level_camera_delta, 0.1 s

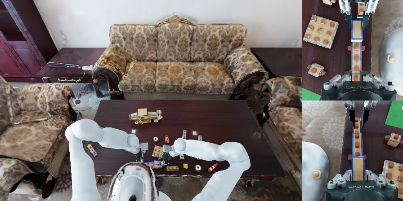R 28 1194 497, -50 87 -2, -1 1 100, 31. L -91 1166 498, 19 98 -1, 1 -1 -100, 19. Camera 1262, -2 71 70, 100 3 0

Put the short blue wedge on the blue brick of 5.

R504507497499501498469 L500500500500500500501
